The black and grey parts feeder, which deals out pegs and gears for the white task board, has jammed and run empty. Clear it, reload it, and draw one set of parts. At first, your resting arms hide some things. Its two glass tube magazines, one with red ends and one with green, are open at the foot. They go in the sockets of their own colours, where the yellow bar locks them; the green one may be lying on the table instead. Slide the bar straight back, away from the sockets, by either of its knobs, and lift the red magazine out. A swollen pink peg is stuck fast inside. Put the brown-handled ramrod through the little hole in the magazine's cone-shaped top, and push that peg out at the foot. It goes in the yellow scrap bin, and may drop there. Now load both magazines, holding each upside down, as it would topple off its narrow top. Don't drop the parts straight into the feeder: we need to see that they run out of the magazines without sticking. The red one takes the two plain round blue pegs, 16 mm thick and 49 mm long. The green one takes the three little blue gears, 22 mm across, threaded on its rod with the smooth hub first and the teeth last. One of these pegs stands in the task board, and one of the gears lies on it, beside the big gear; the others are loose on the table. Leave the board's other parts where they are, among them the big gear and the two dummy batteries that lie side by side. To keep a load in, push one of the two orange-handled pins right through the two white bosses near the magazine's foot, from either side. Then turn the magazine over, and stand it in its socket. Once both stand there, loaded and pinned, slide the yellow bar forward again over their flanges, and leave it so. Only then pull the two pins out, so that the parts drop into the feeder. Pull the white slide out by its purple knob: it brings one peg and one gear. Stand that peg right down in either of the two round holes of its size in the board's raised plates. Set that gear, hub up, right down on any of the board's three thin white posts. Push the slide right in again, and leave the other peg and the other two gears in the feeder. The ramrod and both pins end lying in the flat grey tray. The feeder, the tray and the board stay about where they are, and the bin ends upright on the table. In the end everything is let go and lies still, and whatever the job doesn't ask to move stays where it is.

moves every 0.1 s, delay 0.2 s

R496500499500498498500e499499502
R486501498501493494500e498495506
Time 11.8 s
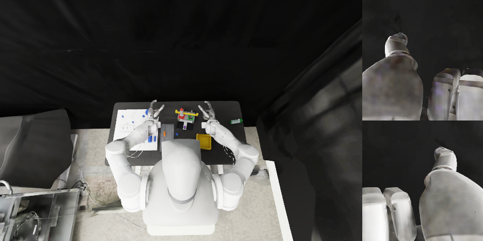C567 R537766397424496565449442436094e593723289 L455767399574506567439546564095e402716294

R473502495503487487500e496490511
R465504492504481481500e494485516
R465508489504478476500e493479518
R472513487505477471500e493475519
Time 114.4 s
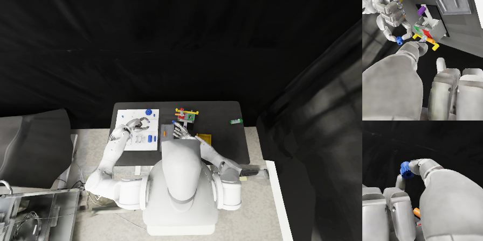C567 R483768361436441549554420474017e574750271 L428770357571570506484507599029e382721253

L480494494502501510500e491479495
L492498498501500504500e496491498
hold
hold
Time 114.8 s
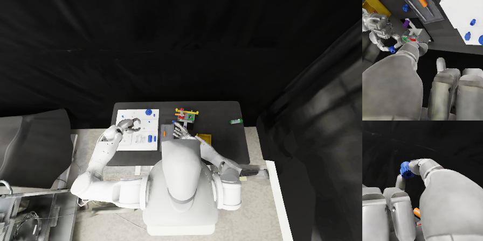C567 R483768361436441549554420474017e574750271 L416766354556582509486499599029e375709249

hold
hold
R498499499500499499490e500499501
R490497495503496497490e500498505
R479494489507492494490e499496510
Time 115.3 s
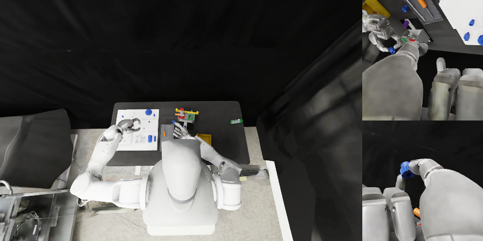C567 R483768361436441549554420474017e574750271 L416766354556582509486499599029e375708249

R469491483510489490490e498494515
R463490477514486487490e498491518
R460492472517483485490e497489522
R460495466519481483490e497486525
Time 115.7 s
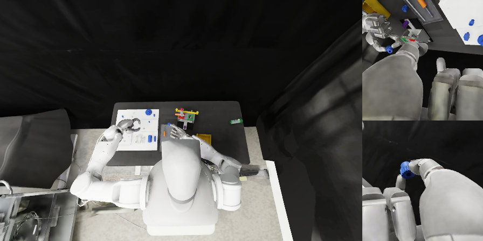C567 R472765355423445532548417471017e574748276 L416766354556582509485499599029e375708249

R463500462522480480490e498483527
R469508461526479478490e498480528
R477515461528479478490e497477529
R487521463529479477490e498474528
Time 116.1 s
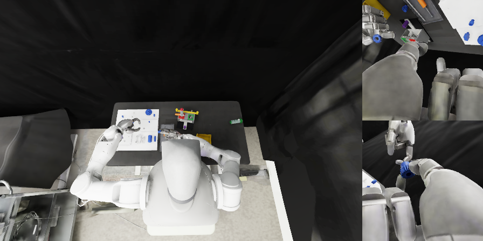C567 R456765339406466492534417457017e573741286 L416766354556582509485499599029e375708249

R497527469531479476490e498471527
R508532476532480476490e498469526
R518534484532480477490e499467523
R527534493532481478490e499466521
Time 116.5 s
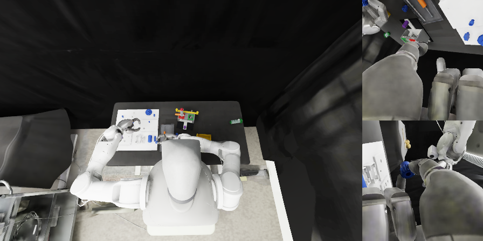C567 R452776324411513456524432431017e572730298 L416766354556582509485499599029e375708249

R534532502532482478490e499465519
R539529510530482479490e500466516
R543525514527483481490e500467513
R544519518525485483490e501468510
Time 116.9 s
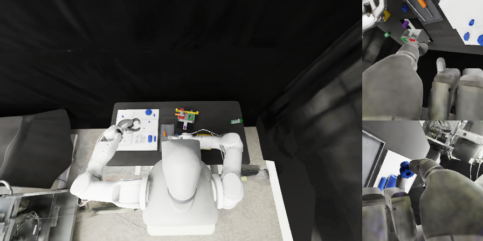C567 R464792321438563452529462412017e572716307 L416766354556582509485499599029e375708249

R543514520523486485490e501470508
R539509520519488487490e500473506
R535505519516490489490e500477504
R529502516513491491490e501482502
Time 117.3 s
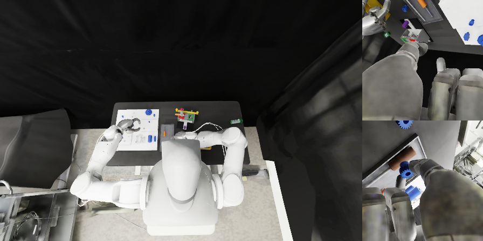C567 R483800328467589469543485411017e572703311 L416766354556582509485499599029e375708249

R521501512509494493490e501487501
R512501507505497496490e500493501
R505500502e500497500
hold
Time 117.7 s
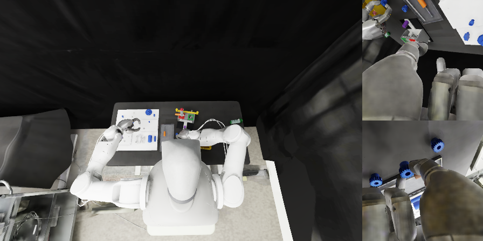C567 R494801333481597482552494415017e573696312 L416766354556582509485499599029e375708249

hold
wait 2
R500506500
R500511500
R499513499
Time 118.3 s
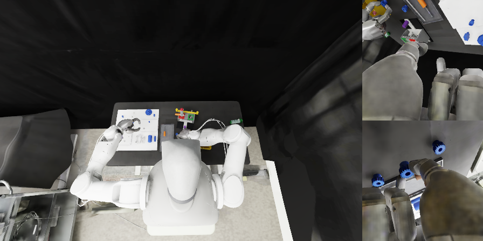C567 R495802334482597483552495415017e572696312 L416766354556582509485499599029e375708249

R499511499
R499510498
R500509499
R500508499
